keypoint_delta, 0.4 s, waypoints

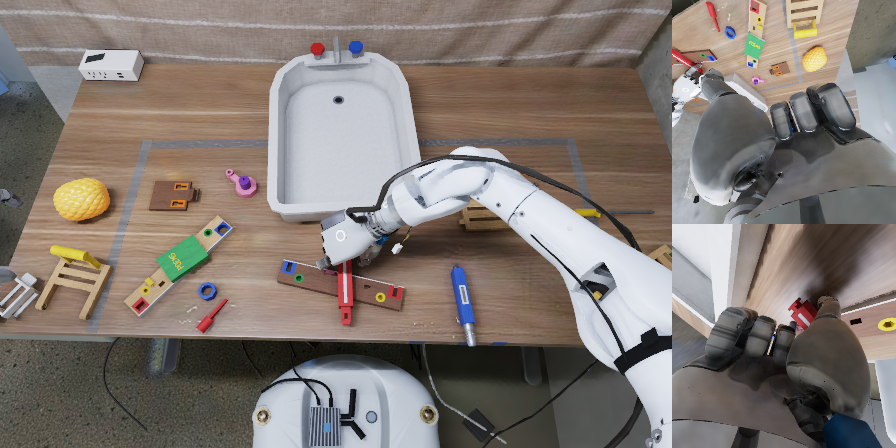R 8 819 338, 0 97 26, 100 0 2, 52, tips -54 -132 235, -52 -196 236, -20 -142 134, 1 -143 131, 21 -149 123. L -442 516 234, 30 95 4, -28 5 96, 95, tips -77 114 218, -82 228 216, -32 149 122, -11 151 120, 9 156 112. Camera 845, -1 89 46, 100 1 0

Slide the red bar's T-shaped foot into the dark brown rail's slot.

R497500500540500502459501500t506488498i506517498 L500500500500500500500500500
